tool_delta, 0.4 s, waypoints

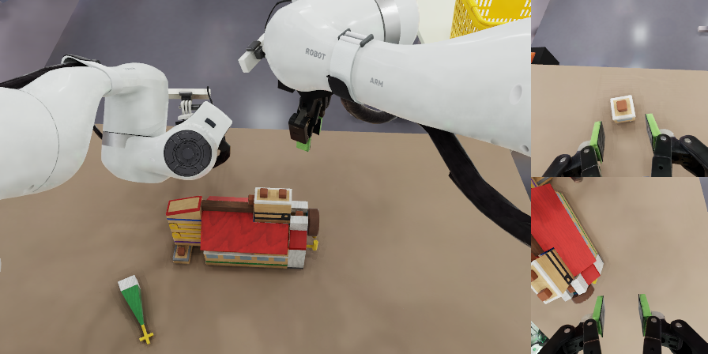R 77 558 538, -1 100 0, 46 0 89, 43. L -163 722 664, -15 71 69, 98 1 20, 52. Camera 778, 0 78 62, 100 0 0

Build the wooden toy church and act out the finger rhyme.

R500500500 L498499547500500500499
